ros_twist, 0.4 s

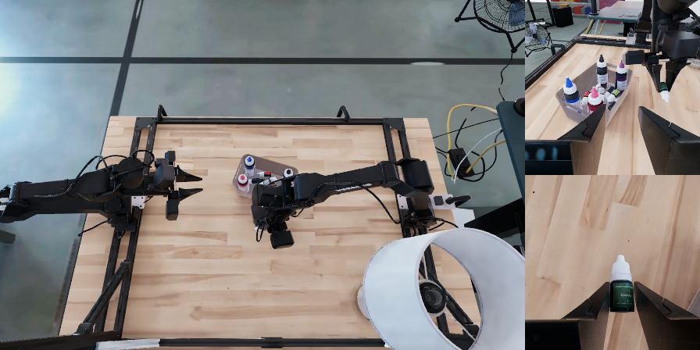R -43 19 86, -15 40 -91, 97 24 -5, 20. L 43 210 193, 15 -93 -34, -99 -17 0, 27. Camera -293 31 1006, 41 0 -91, 0 -100 0

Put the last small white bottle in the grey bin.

right_twist: {linear: {x: 0.265, y: 0.009, z: 0.024}, angular: {x: -0.31, y: -0.24, z: -0.90}}
right_gripper: {position: 0.006}
left_twist: {linear: {x: 0.000, y: 0.000, z: 0.000}, angular: {x: 0.00, y: 0.00, z: 0.00}}
left_gripper: {position: 0.026}
